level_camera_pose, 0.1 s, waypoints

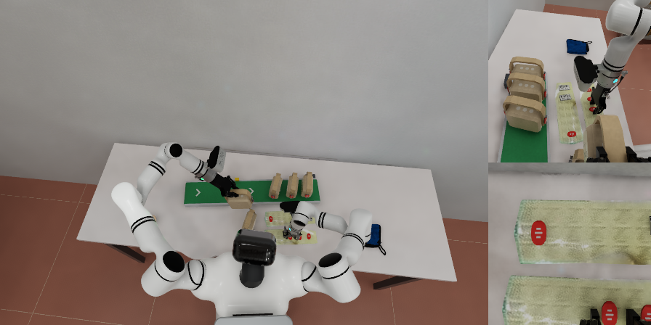R 199 1377 363, 1 100 1, 100 -1 6, 35. L -56 1076 467, 65 75 -14, -9 -11 -99, 22. Camera 1398, -2 87 49, 100 2 0
R550844341501600501600499506035 L486769367565575486491489401022

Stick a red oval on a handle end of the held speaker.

R549846341501600501600499506035 L486769367565575486491489401001
